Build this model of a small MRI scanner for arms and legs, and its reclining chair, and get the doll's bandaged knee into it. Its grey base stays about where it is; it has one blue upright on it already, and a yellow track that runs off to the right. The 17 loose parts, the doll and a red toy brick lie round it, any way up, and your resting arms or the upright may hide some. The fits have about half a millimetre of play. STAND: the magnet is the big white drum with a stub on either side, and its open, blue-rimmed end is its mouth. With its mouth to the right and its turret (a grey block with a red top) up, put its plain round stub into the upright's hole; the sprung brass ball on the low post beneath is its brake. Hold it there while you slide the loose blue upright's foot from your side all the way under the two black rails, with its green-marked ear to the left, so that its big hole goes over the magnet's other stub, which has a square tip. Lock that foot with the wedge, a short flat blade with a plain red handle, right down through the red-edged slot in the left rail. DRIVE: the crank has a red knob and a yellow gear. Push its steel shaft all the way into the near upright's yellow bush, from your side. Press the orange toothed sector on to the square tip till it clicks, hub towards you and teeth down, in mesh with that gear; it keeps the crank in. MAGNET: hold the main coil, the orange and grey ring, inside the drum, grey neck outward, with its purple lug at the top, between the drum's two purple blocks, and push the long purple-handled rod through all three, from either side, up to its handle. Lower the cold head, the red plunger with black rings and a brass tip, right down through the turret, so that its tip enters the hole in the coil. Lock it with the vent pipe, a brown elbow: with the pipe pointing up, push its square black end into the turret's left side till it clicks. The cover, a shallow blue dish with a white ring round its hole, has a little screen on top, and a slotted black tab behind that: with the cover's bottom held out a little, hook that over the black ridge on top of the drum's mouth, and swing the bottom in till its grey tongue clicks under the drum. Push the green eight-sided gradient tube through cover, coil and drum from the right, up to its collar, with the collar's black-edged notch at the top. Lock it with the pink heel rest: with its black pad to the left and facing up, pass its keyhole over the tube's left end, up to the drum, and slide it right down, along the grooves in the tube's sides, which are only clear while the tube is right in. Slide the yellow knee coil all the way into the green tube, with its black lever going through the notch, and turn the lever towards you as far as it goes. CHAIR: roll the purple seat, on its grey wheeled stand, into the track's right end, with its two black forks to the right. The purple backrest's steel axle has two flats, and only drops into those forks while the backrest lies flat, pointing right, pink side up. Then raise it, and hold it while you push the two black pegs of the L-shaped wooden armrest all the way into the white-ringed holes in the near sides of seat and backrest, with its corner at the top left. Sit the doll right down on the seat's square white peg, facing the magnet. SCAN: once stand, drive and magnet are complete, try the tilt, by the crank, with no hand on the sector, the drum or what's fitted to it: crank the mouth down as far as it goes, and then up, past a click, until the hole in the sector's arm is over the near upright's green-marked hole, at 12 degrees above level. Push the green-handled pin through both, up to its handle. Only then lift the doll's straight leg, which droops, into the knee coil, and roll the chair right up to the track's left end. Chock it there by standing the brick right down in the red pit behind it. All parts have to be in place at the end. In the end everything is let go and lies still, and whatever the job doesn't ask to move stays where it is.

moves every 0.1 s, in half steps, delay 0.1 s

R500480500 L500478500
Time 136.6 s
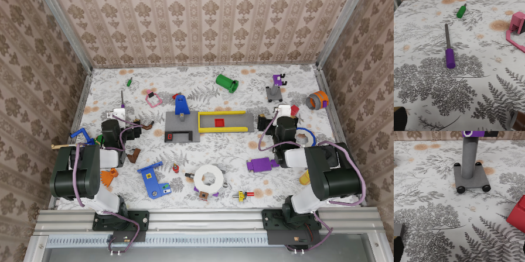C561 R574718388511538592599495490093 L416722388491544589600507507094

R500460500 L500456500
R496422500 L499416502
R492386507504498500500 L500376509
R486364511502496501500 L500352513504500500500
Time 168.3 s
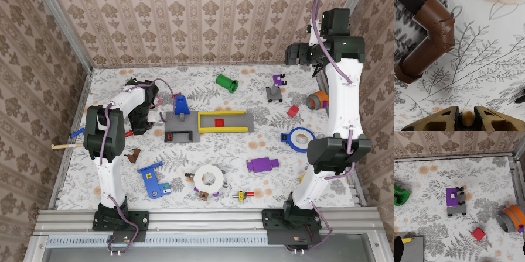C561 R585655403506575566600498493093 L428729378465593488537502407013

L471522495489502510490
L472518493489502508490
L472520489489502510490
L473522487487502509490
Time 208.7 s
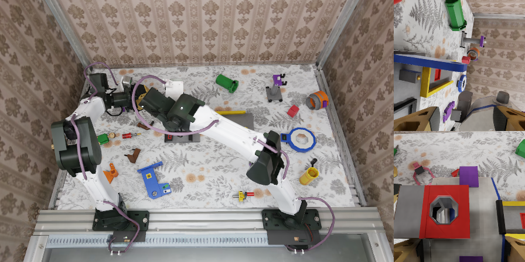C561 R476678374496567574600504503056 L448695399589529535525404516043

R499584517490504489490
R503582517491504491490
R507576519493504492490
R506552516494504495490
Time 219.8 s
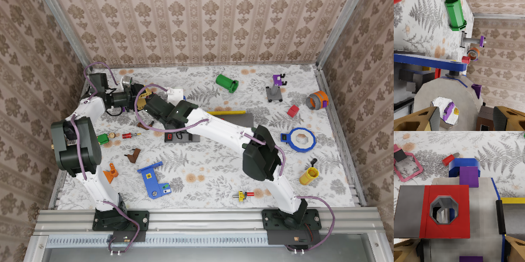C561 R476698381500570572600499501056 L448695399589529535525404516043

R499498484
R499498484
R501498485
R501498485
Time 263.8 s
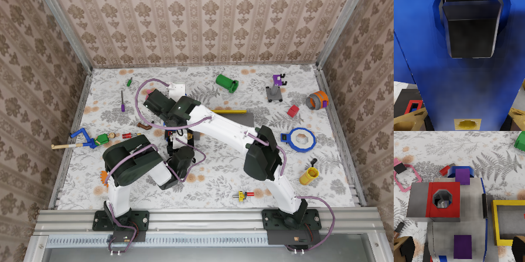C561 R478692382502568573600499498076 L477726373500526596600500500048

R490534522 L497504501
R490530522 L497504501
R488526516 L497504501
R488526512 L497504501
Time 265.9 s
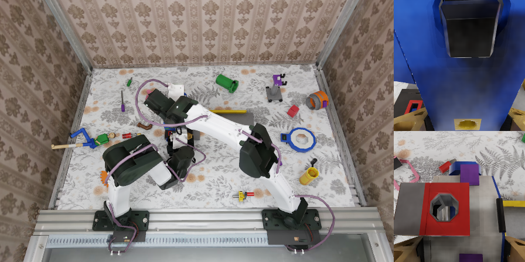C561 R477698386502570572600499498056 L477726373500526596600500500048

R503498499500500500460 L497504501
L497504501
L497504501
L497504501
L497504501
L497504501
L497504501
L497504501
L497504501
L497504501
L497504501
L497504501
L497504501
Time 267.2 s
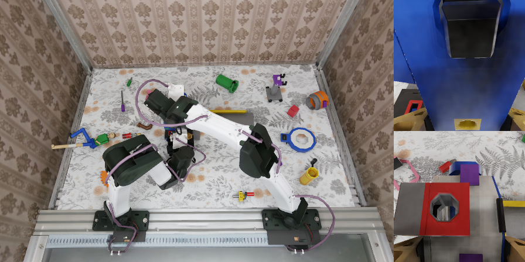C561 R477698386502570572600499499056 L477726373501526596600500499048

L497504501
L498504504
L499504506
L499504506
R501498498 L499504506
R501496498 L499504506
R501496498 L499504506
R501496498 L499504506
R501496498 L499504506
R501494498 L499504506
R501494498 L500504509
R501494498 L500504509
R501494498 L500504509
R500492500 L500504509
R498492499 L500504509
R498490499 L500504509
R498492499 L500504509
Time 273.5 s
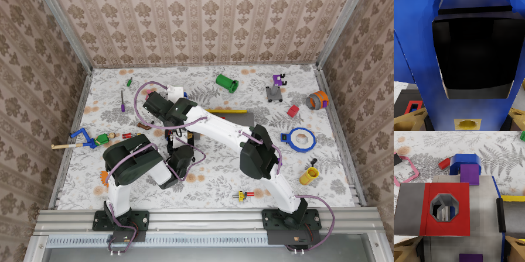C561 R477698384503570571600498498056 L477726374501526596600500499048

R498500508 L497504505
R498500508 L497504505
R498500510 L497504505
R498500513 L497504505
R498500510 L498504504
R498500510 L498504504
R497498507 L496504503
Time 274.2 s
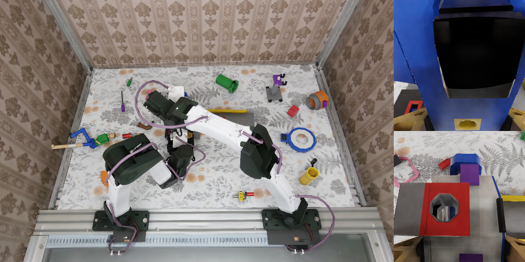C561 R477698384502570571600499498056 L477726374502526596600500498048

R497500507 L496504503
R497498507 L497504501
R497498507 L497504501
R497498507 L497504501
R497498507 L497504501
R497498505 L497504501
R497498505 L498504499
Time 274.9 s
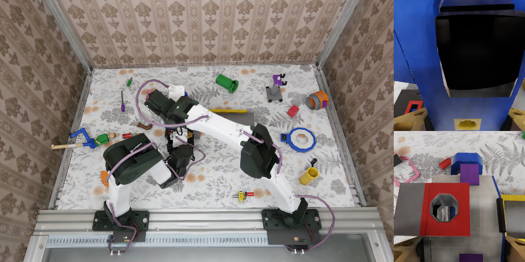C561 R477698384501571570600499499056 L477726375502526597600500498048

R497498505 L498504499
R498498504 L496504498
R498498504 L496504498
R498498504 L496504498
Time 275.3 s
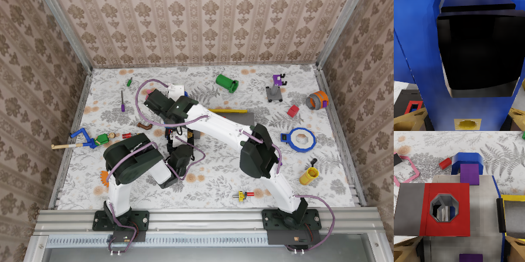C561 R477698385502571570600498499056 L477726375503526597600500497048

R498498504 L498504499
R498498504 L496504498
R498498504 L496504498
R498498504 L499504497
L499504497
L499504497
L499504497
R496498500 L497504496
R494498495504500500490 L499504497
R495498496 L499504497
R495498496 L499504497
R496498498504502502490 L498504499
R497500496 L498504499
R497500496504504502490 L498504499
R497500496 L499504497
R500500500502506501490 L498504499
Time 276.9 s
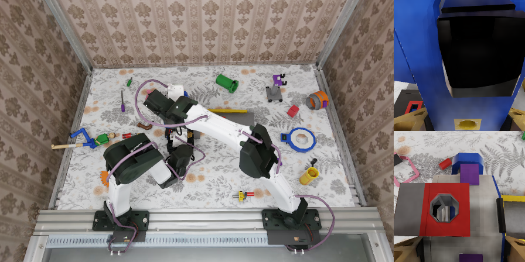C561 R477698385502571571600498499056 L477726375503526597600500497048

R502500501502506501490 L498504499
R502500501502506501490 L498504499
L498504499
L499504497
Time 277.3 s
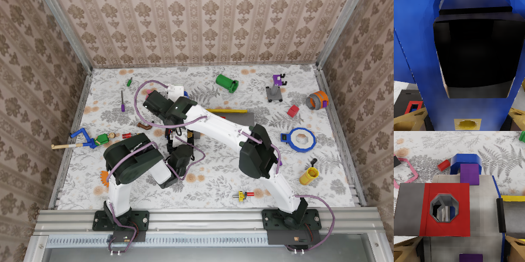C561 R477697384503570571600498497056 L477726375503526597600500497048

L498504499
L498504499
L499504497
L499504497
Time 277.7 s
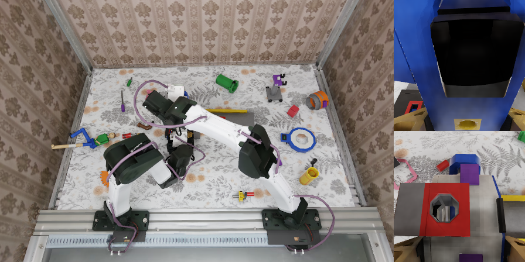C561 R477697384504570571600498496056 L477726375503526597600500497048

L498504499
L498504499
L499504497
L498504499
L498504499
L499504497
R501500503 L499504497
R502500505 L498504499
R503502504497502501490 L498504499
L498504499
R501502503 L498504499
L498504499
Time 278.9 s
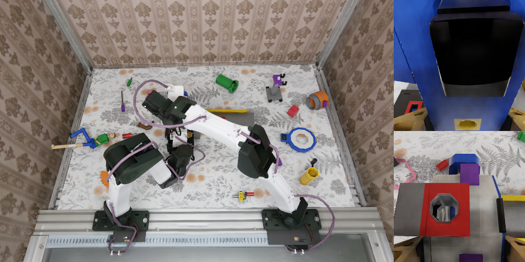C561 R477698384505570571600497496056 L477726375503526597600500497048

L498504499
L499504497
R500502504 L498504499
R500502504 L498504499
R500502504 L499504497
R500502504496500503490 L498504499
R500502504 L498504499
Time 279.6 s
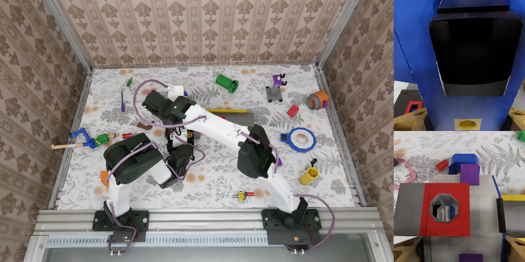C561 R477698385505570571600497496056 L477726375503526597600500497048

R500502504 L498504499
R500502504 L499504497
R499502506 L499504497
R500502504 L498504499
R500502504 L498504499
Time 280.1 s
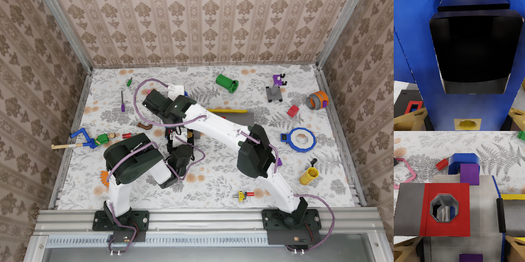C561 R477698385505571570600498496056 L477726375503526597600500497048

L498504499
L498504499
L498504499
L499502497
L498502499
hold
L498504499
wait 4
R497500501
hold
R497500501500498500490
R496500503
R498500504
R497500505
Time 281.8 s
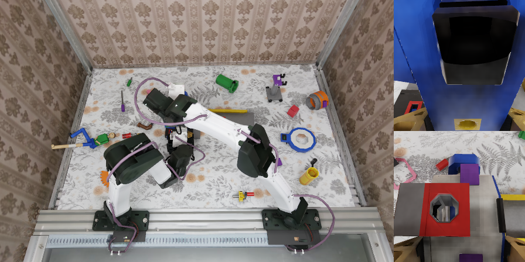C561 R477698385504571570600498496056 L477726375503526597600499497048

R497500505
R497500505
hold
hold
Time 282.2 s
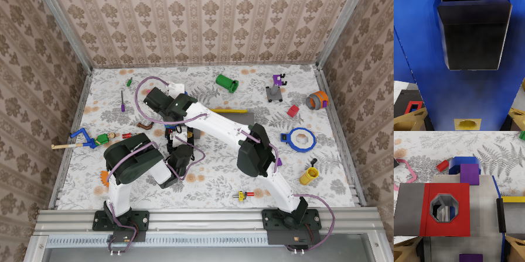C561 R477698386504572570600499496056 L477726375503526597600499497048

hold
hold
hold
hold
hold
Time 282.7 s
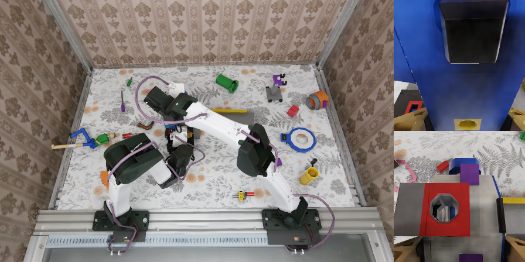C561 R477698387504572570600499496056 L477726375503526597600499497048

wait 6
R499500497501498498521
R499500497501498498521
R499502497500498500519
R508526484488496492500
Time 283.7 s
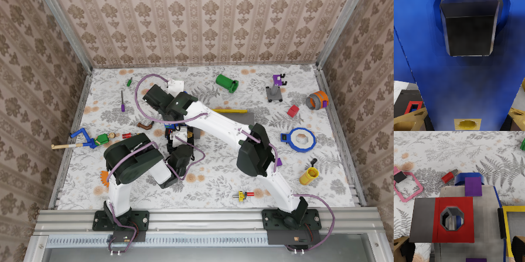C561 R475693390501567575600504495076 L477726375503526597600499497048

R517544473481494484500
R518546471479494483500
R516534457479494483500
R511516443480492486500
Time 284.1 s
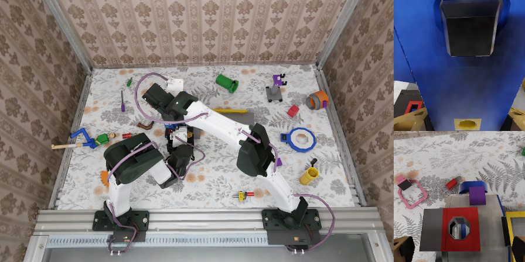C561 R475693390501566575600504494076 L477726375503526597600499497048

R509494438485494489500
R504474431489496495500
R504472444492498498500
R507476466494500499500
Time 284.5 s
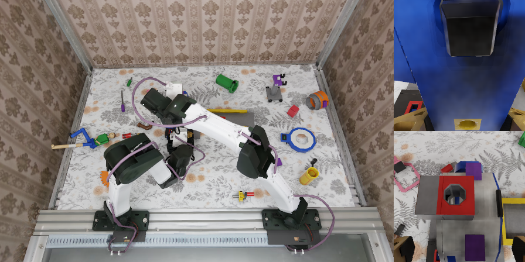C561 R475694383503570572600499497076 L477726375503526597600499497048

R510482483
R510486489
R510490489
R509490491
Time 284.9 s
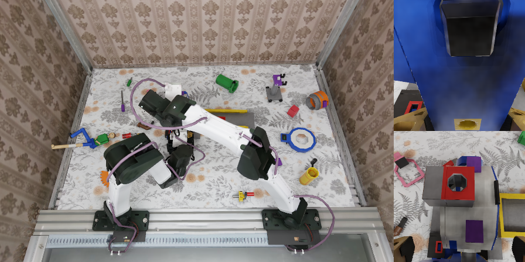C561 R476692381503570571600498498076 L477726375503526597600499497048

R508494493
R505496494
R502498496
R499496497
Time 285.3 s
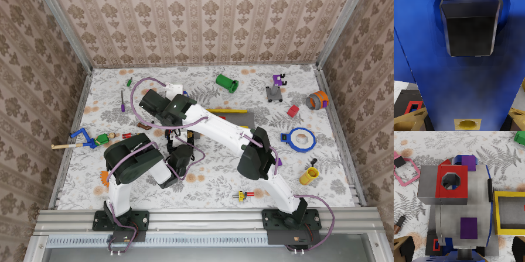C561 R477691380504571570600498497076 L477726375503526597600499497048

R499496497
hold
hold
hold
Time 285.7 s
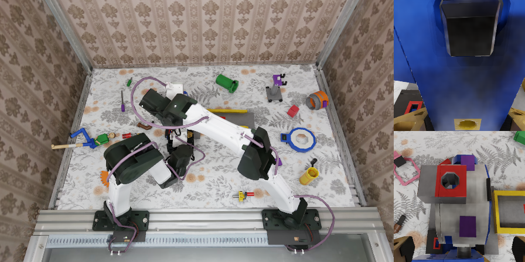C561 R477690380503571570600498497076 L477726375503526597600499497048

hold
R497504501
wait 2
R526494501496502500483
R552486503489504499483
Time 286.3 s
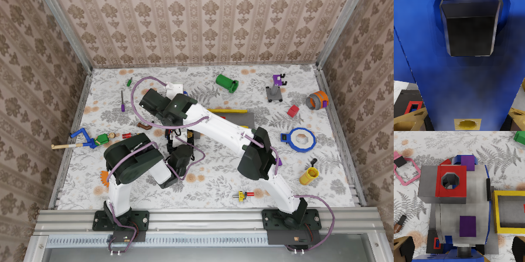C561 R477690380503571570600499497072 L477726375503526597600499497048

R578482499482506500469
R598484504476508500477
R576500503479506497489
R570522507476502495477
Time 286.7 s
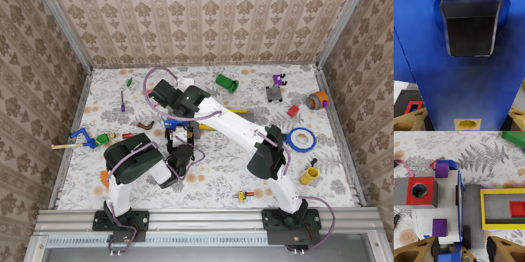C561 R487684380503575566600502493038 L477726375503526597600499497048

R567542512472500493477
R574558522469500494474
R579556538470502497484
R558542527477500498500
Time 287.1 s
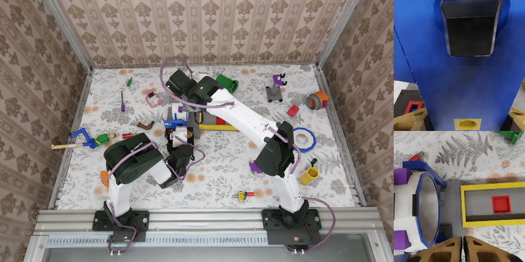C561 R498688384505582557599502489001 L477726375503526597600499497048

R544540530480496500500
R543548531480494500500
R531546524483494499500
R541554535482498500500
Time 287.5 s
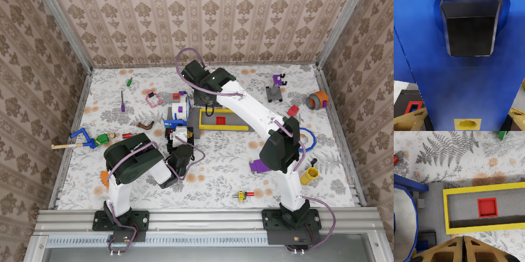C561 R507691389505587549599502486000 L477726375503526597600499497048

R541560544481498502500
R531558537482496500500
R531574541479498501500
R526588543475496501500
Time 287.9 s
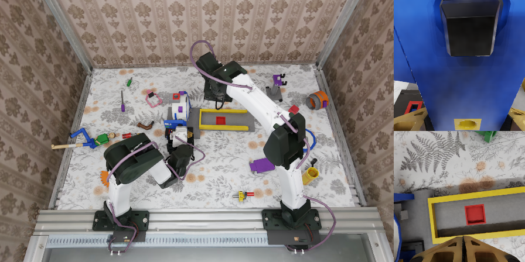C561 R515693394504589545598504483000 L477726375503526597600499497048

R518604542472498502500
R514608540471500504500
R496602518472500507500
R477594502474498508500
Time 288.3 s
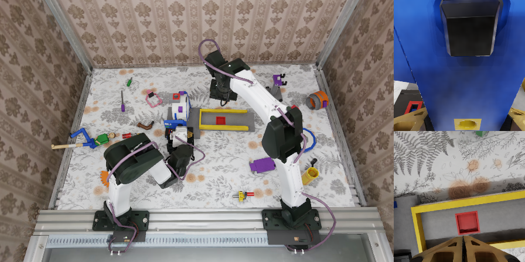C561 R520705400503594534598505480000 L477726375503526597600499497048

R466586493479498508500
R465584490480500506500
R466582488481504507500
R463584485482504505500
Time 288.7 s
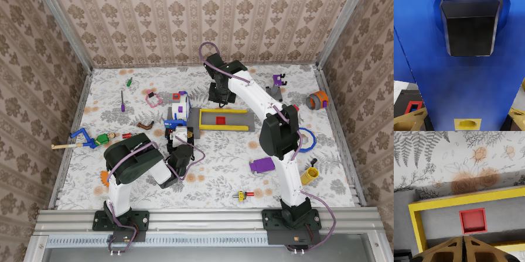C561 R517709399499596528598507479000 L477726375503526597600499497048

R464584483483502503500
R467586480482502500500
R471586482482502500500
R474586481482502500500
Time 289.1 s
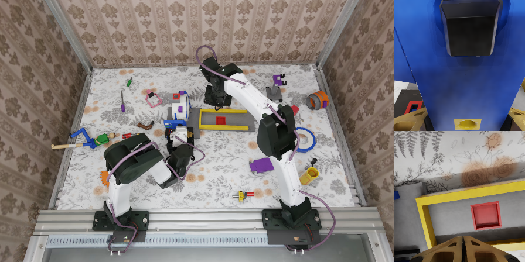C561 R512713397496597526597510478000 L477726375503526597600499497048

R475584482483502499500
R477582483483502499500
R479582483483502499500
R481582484484500497500
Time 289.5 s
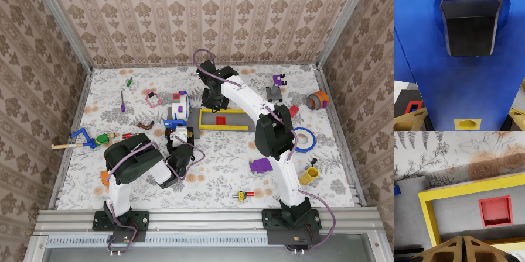C561 R510716396495597524597511476000 L477726375503526597600499497048

R486594487486500498500
R490602489486500496500
R494600488486500496500
R492590494488500497500
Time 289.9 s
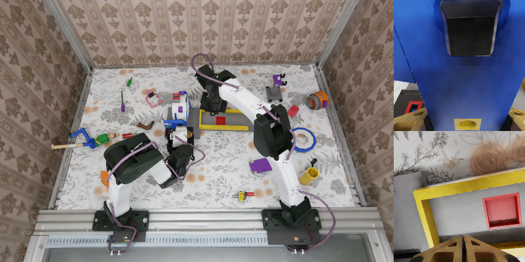C561 R509721395495598522596510476000 L477726375503526597600499497048

R492586494490500498500
R493584492490498498500
R494584488488498497500
R494580490488498497500
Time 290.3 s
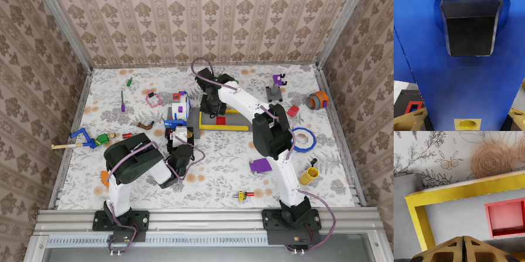C561 R508725395495597522596511475000 L477726375503526597600499497048

R495574491488498497500
R496578489488498497500
R498582486487498494500
R498580486487498494500
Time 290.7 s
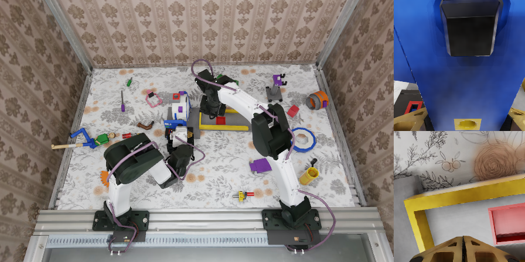C561 R508727396494597523596512475000 L477726375503526597600499497048

R498574486487498494500
R498568486487498494500
R500566487487498494500
R501566485487498494500
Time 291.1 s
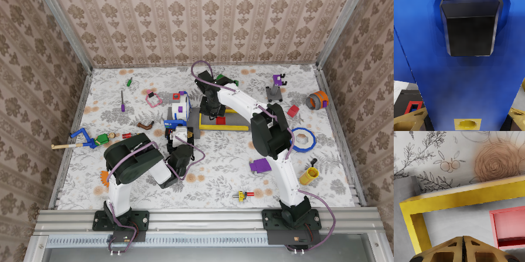C561 R508728396494597523596511475000 L477726375503526597600499497048

R501564485487498494500
R501556485489498495500
R499536488492498498500
R498512495
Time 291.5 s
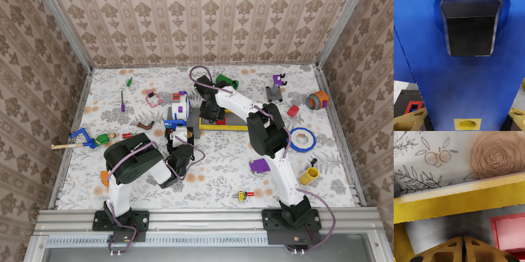C561 R508735394497598518597508475000 L477726375503526597600499497048

R499508497
R499508497
R499508497
R499508497
R499508497
R499508497
R499508497
R499508497
R499508497
R499508497
R499508497 L500502500500502500490
R499508497 L501502503
R499508497 L502504505500504500490
R499508497 L504504506
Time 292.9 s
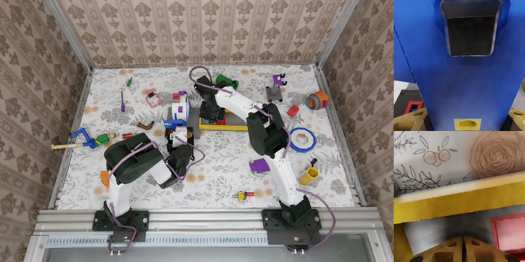C561 R508735394497598518597508475000 L477726375503525597600499497048

R499508497 L504504511
R499508497 L504504515
R499508497 L504504520
R499508497 L504502524
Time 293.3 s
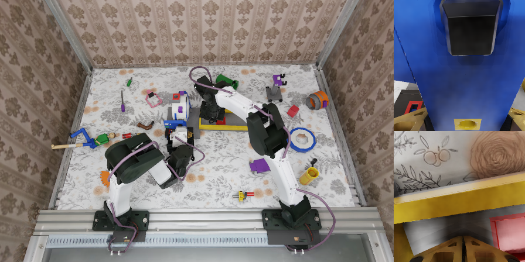C561 R508735394497598518597508475000 L477726375503525597600499497048

R499508497 L504502529
R499508497 L504502533
R499508497 L505502531
R500508496 L506502529
